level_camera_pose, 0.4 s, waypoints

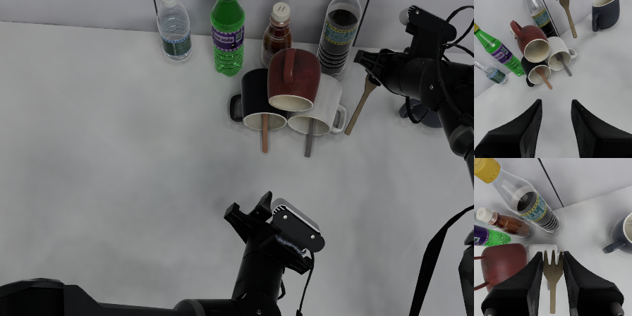R 233 757 484, -17 78 61, 92 35 -20, 24. L 60 793 259, 21 52 83, 78 43 -46, 35. Camera 948, 0 92 40, 100 0 0
R558689371483578561592535480024 L515698315521552583578543454035

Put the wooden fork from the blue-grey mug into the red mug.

R535694347471585544577548458000 L512694312521549584572550452036
